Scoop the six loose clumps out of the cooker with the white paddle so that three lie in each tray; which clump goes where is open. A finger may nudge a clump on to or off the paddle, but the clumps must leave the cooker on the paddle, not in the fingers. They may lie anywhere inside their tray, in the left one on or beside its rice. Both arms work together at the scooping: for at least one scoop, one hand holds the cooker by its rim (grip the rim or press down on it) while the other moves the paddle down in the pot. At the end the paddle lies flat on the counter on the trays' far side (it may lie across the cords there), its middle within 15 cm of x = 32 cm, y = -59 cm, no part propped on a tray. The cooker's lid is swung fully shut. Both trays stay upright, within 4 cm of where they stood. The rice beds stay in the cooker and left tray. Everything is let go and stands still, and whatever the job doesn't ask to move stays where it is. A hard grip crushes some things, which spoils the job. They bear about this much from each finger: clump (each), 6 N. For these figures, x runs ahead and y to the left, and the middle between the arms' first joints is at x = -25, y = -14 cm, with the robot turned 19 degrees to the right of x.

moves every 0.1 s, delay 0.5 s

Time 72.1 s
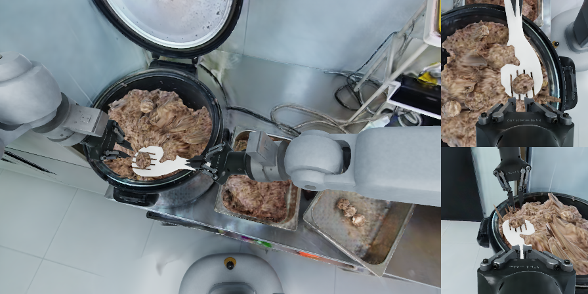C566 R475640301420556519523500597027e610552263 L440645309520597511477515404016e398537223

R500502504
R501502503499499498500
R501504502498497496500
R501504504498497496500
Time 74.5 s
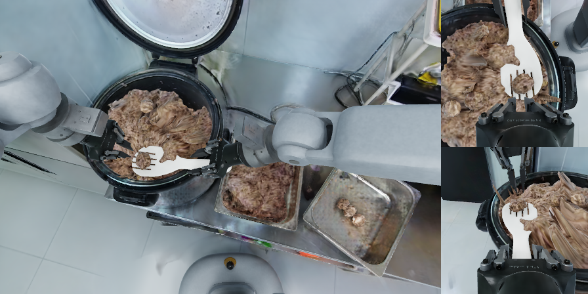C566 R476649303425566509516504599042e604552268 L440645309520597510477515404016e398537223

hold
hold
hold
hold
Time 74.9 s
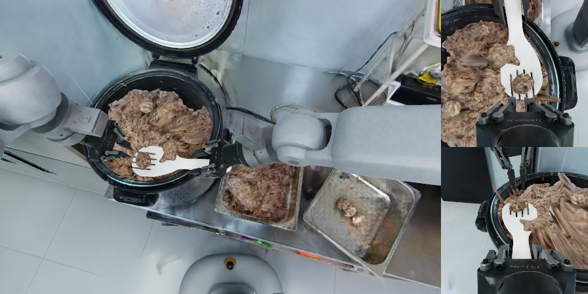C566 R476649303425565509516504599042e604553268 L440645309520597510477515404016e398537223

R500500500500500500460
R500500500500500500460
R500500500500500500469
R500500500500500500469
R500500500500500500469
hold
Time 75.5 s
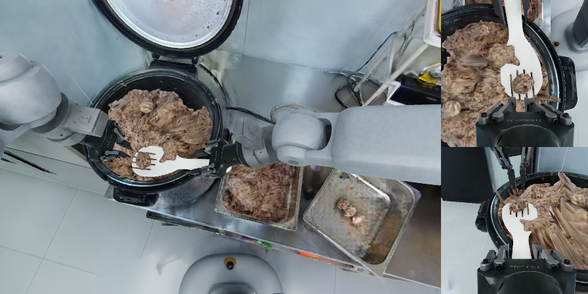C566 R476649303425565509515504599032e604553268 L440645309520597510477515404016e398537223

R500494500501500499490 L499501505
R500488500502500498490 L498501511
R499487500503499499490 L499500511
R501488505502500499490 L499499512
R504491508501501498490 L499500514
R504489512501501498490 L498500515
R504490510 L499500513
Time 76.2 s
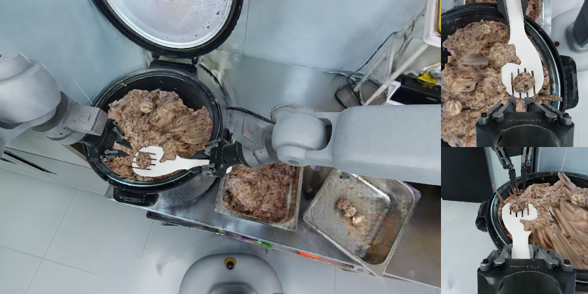C566 R476648303426567510516503599032e604552267 L439646311520597510477515404016e399537224

R504492512501501498490 L499500513
R506494513500502497490 L499500514
R506494514 L498500515
R505494513500501498490 L498500515
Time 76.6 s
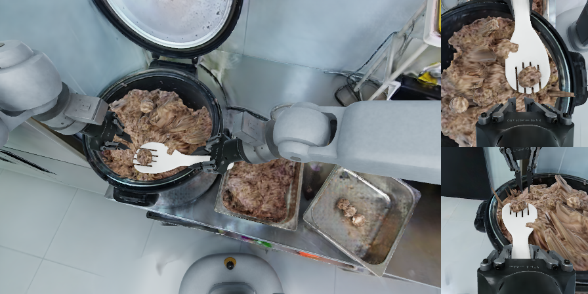C566 R478644306428569511516501599032e604549265 L438646317520597510477515404016e400538229

R506495514500502498490 L499500515
R505493514501502498490 L499500515
R506495512 L499500514
R504494511500501498490 L499499512
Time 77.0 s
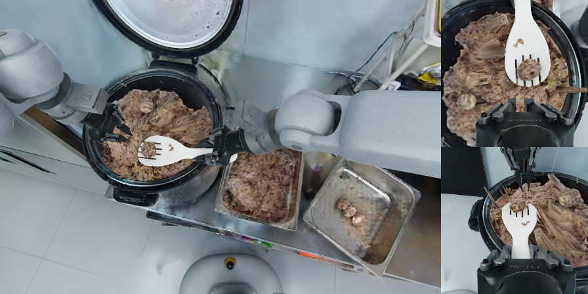C566 R480643310430571512518501598032e603547264 L438646322520597510477515404016e401538233

R504496509 L499499509
R502495509500501499490 L499500509
R503497508 L500501509
R502496508500501499490 L500500509
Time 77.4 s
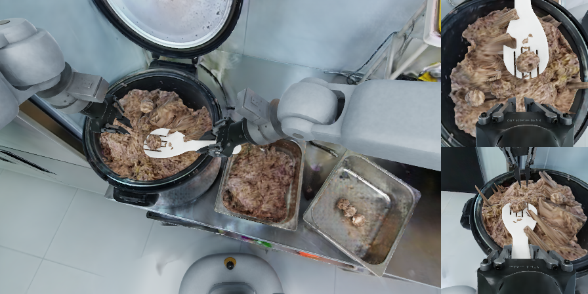C566 R483642314433573514520500598032e603546263 L437646327520597510477515404016e403539237

R502497508 L500500508
R501496507501501499490 L500500507
R501497507e492492497 L501500506
R501497506500501499490e491492497 L501500506
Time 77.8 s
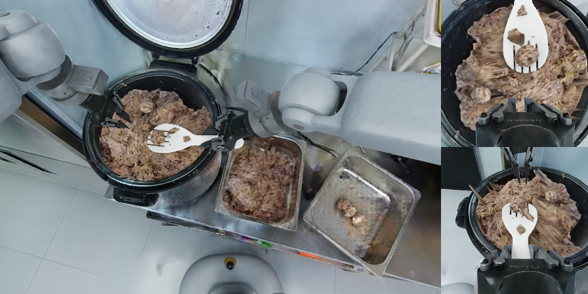C566 R485641318435575514522501598032e602546263 L436646331520597510477515404016e404540241

R502497506 L501500505
R501496505 L500501504
R499498505500500499490 L501502504
R498499505 L501503503
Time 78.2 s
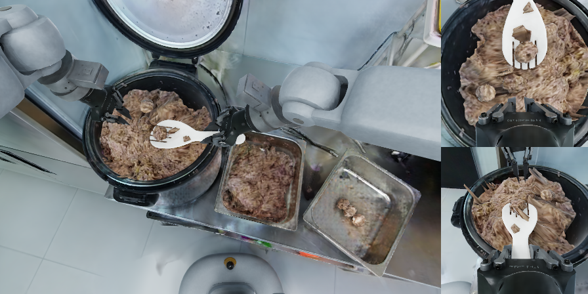C566 R486641320436576515523500597032e601545263 L435646334520597511477515404016e405541243

R498499505500500499490 L501503503
R498500505e490495500 L501503503
R497500505500501499490e490495500 L501503503
R498500506 L501503504
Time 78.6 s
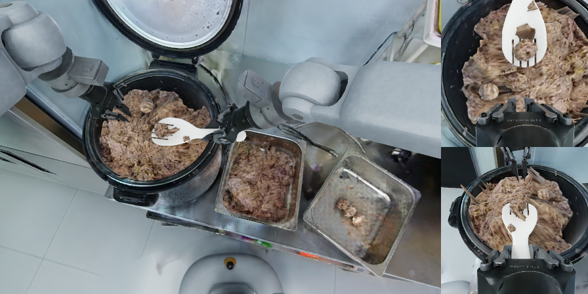C566 R486641322437577515523500597032e599544263 L435646335520597511477515404016e405541244

R498499506 L501504504
R498499505500500499490 L501504503
R498499503 L501502502
R498498502 L501500502
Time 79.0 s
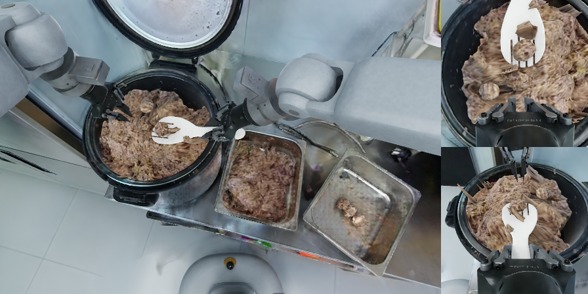C566 R486642323439578515524501597032e596543263 L435647336520597510477515404016e406542245

R498498500 L502500501
R498498500
R498498500
R499498500
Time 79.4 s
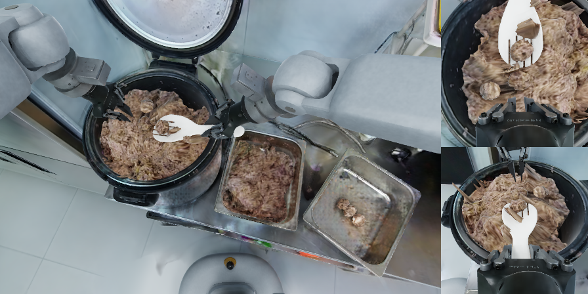C566 R486642325440579515525500597032e595542264 L435648337520597510477515404016e406542246

hold
hold
hold
hold
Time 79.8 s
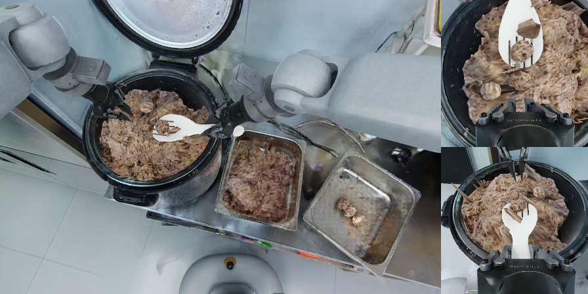C566 R486641325440579515524500597032e594542264 L435648337520597510477515404016e406542247

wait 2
R499501500 L500502500
L500504500
R499502501 L499505500
R500503501 L499505500
R500502500 L499503500
R500502500 L499504499
R500503500 L499505499
R500504500 L499506499
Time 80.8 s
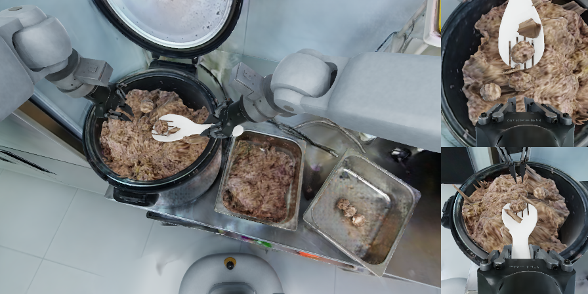C566 R485641325440578515524500597032e594542264 L435650338520597511477515404016e406543247

R500504500 L498505499
R500503500 L498504499
R500503500 L499504499
R500503500 L500505499
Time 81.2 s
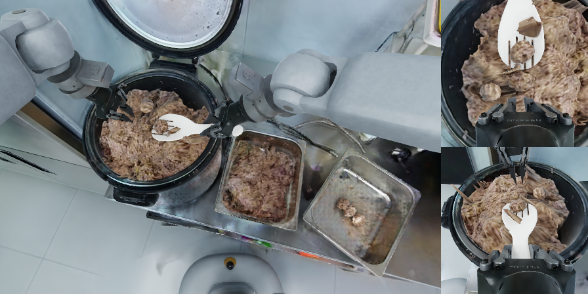C566 R485642325440578515525500597032e594543264 L436651338520597511477515404016e406543247

R500503500 L500505499
R500503500 L499505499
R500503500 L501504499
L502502498
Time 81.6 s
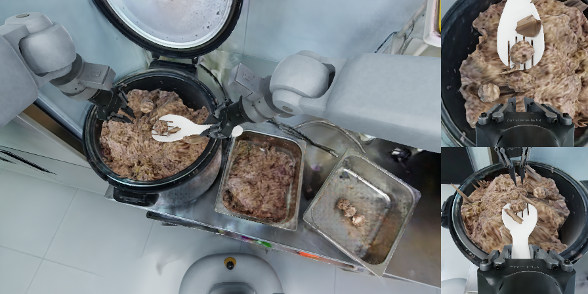C566 R485642325440578515524500597032e594543265 L436652338520597511477515404016e406543248

L504501498
L504500499
L503499499
L503499499
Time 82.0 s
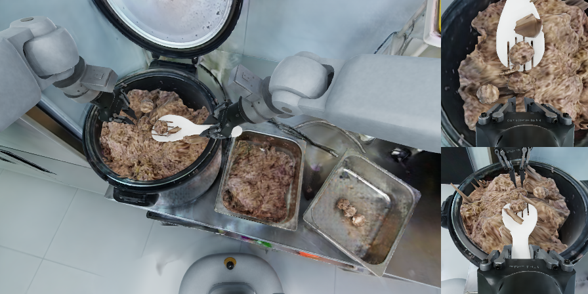C566 R485643325440578515524500597032e593543265 L436654337520597511477515404016e406544248

L505499499
L506499499
L505498499
L503498500
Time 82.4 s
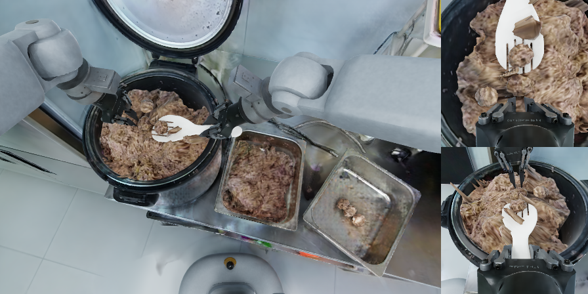C566 R485643325440578515524500597032e593543265 L437655337520597510477515404016e406544249

L504498500
L505499499
L505499499
L505499499
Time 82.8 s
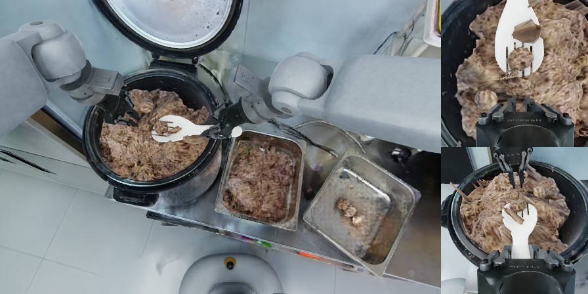C566 R485643325440578515524500597032e593543265 L439655336520597510477515404016e407543249

L504498499
L504498499
L505498500
L506498499
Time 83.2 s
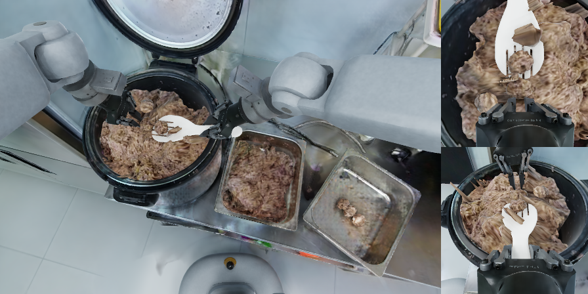C566 R485643325440578515524500597032e593543265 L440655336520597510477515404016e407543249

L506498499
L504498499
L503498499
L504498499
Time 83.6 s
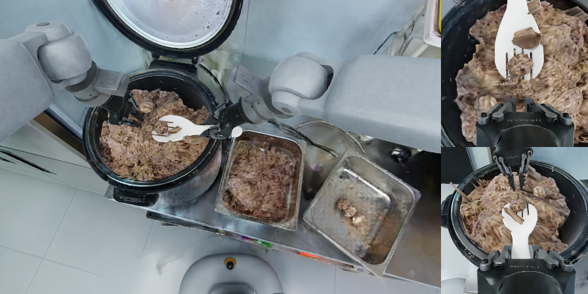C566 R485643325440578515524500597032e593543265 L442655336520597510477515404016e408542249

L505498499
L506498499
L504498500
L504498500
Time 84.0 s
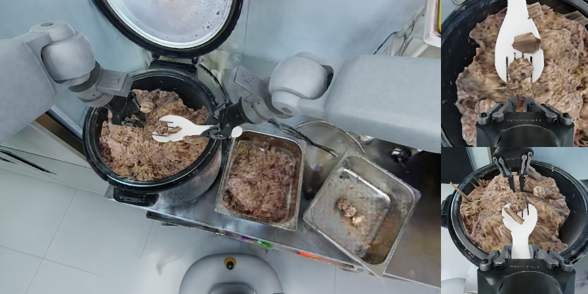C566 R485643325440578515524500597032e593543265 L443654335520597510477515404016e408542249

L505498499
L506498499
L505497498
L503498499
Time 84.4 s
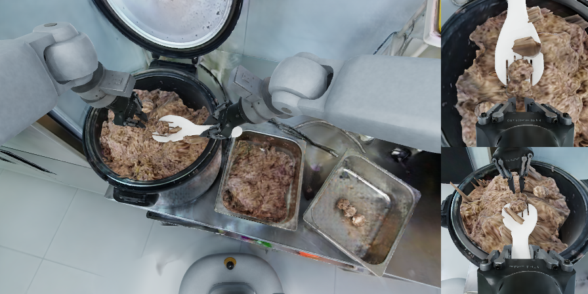C566 R485643325440578515524500597032e593543265 L445654335520597510477515404016e409542249

L504498499
L505498499
L506498499
L505498499
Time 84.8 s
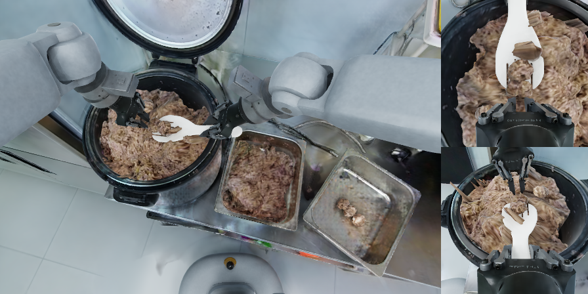C566 R485643325440578515524500597032e593543265 L447654334520597510477515404016e409541249

L504498500
L504497500
L505497499
L505497498
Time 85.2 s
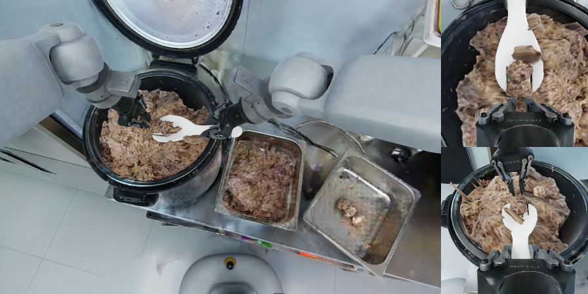C566 R485643325440578515524500597032e593543265 L448654334520597510477515404016e410541248

L505498499
L503498500
L502498500
hold
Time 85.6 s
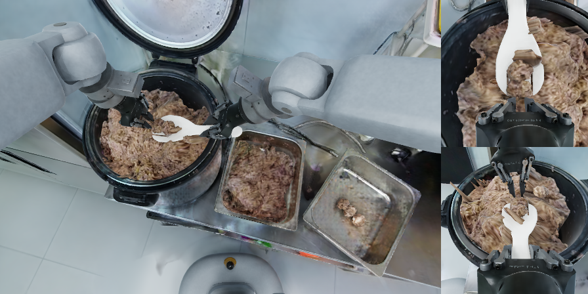C566 R485643325440578515524500597032e593543265 L449653334520597510477515404016e410540249

hold
hold
hold
hold
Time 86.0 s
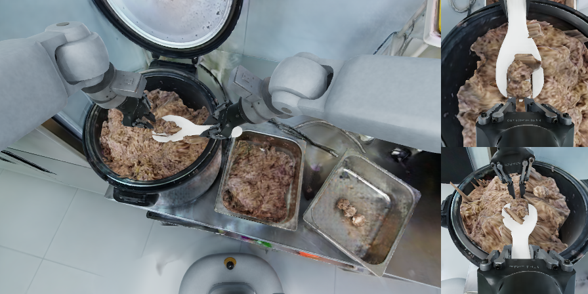C566 R485643325440578515524500597032e595544265 L451652333520597511477515404016e411540248

hold
R502503500502500506490 L500496500
R504506499503500511490 L500493500
R507510497502501512490 L500491500
R505509497502501511490 L499490501
R504506498501500506490 L496489502
R503503499 L492489503
L493491503
R499497503499502500490 L492497508500502500500
R497496505499504499490 L491501511500504500500
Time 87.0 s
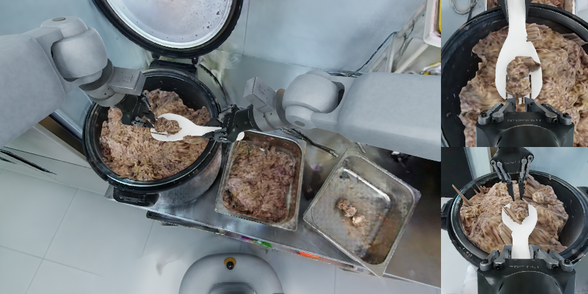C566 R486646325428567519525499597032e602549266 L451649333520597510477515404016e411539247

R496494507500505498490 L490502514501504501500
R496493507500504498490 L491501514501504501500
R497495504 L495501508
R497496505500503499490 L494502509500502500500
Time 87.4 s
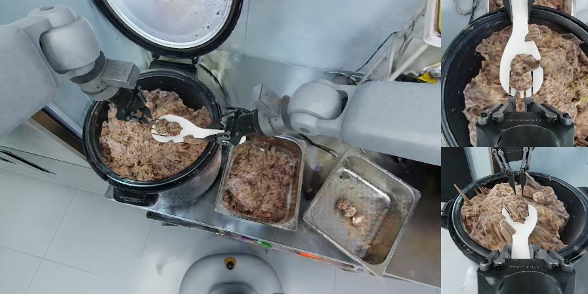C566 R486647325427566519525501597032e604550266 L449646334521597510475515404016e411539247

R497495507500504498490 L493502511501504500500
R496494507500504498490 L491502514501504501500
R496494507500504498490 L492501514501504500500
R497494507500504498490 L491502514501504500500
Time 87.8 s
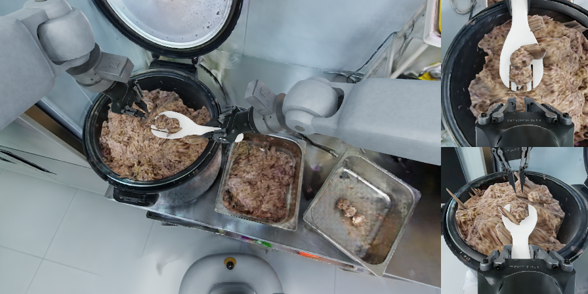C566 R485646327431569522531501595032e601549266 L446646339520597510470516406016e411541250

R497494507500504499490 L491502512501503501500
R497495507500504499490 L492502512501503501500
R497495506500503498490 L493502511501504500500
R496494506500503498490 L492502511501504500500
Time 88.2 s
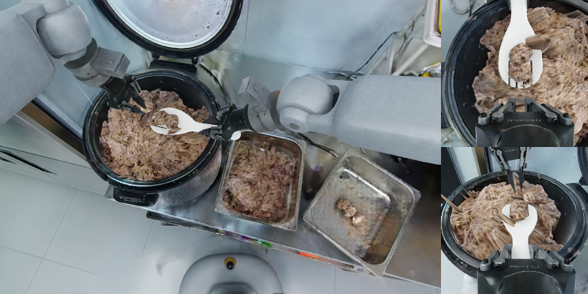C566 R484645329434571525537501593032e599547266 L443647344521597510464517408016e411543253

R497494506500503499490 L492501510500503501500
R497495505500503499490 L493501509500502501500
R498496505500503499490 L494501509501503500500
R497496505500502499490 L494502508
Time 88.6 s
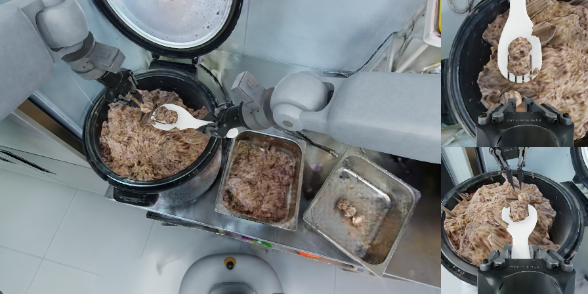C566 R482643331437573528542501591032e596546266 L440648349521597510459518410016e412546256

R498496505 L494502507500502501500
R498495505501502499490 L495502505
R499498504 L497502505501502500500
R499501502 L496503504
